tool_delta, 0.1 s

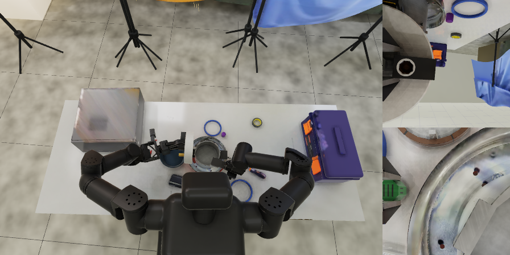R 227 1365 263, 0 100 0, 34 0 94, 28. L -55 1202 402, 96 4 27, 2 -100 8, 34. Camera 1404, 0 92 38, 100 0 0

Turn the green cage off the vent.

R498497509501500500472 L500500500500500500466
